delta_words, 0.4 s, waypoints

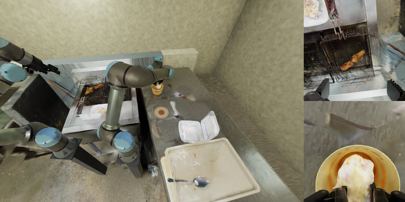R 61 796 940, 0 100 0, -92 0 -40, 33. L -703 464 685, 2 87 50, -100 0 4, 87. Camera 898, 0 74 67, 100 0 0

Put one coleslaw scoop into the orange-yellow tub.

R down 29 tipaway 0 close 33
